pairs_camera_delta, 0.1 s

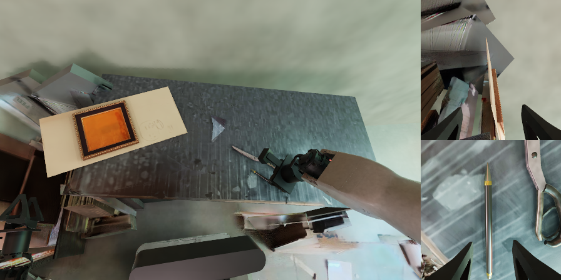R 216 130 731, -25 31 92, 57 -72 39, 39. L -551 180 644, -9 -92 38, 25 -39 -88, 58. Camera 726, 12 -42 -90

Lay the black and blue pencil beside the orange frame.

R: position x=-3 y=+6 z=+9 rotation rx=+0.0 ry=-0.3 rz=+0.0 grip=+1 | L: position x=+0 y=+0 z=+0 grip=+1
